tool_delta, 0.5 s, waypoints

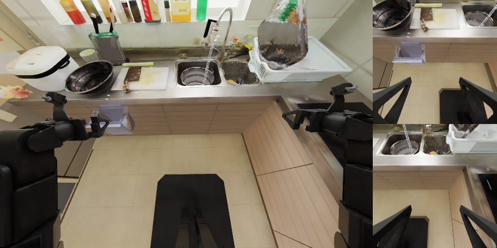R 421 330 226, -1 69 73, 100 0 1, 99. L -354 330 199, -1 71 71, 100 0 2, 99. Base. Camera 710, -1 86 50, 100 1 0

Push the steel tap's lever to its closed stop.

R500500500500500500500 L500500500500500500499 B525501500
